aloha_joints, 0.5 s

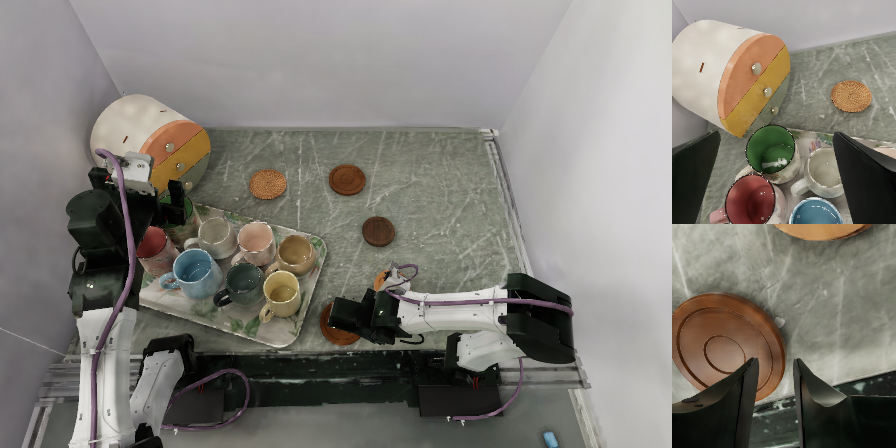R joints 76 79 39 -45 27 101, 99 -102 33, 46 -4 -88, -41 -89 -18, 27. L joints 8 41 53 -21 11 12, 283 320 332, 99 -5 -15, -8 -98 -16, 92. Camera -177 5 958, 51 -4 -86, -2 -100 4
[0.140, 0.715, 0.916, -0.364, 0.191, 0.208, 1.00, 1.321, 1.372, 0.674, -0.784, 0.474, 1.767, 0.30]

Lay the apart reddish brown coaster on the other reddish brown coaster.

[0.140, 0.715, 0.916, -0.364, 0.191, 0.208, 1.00, 1.321, 1.396, 0.648, -0.728, 0.471, 1.767, 0.29]
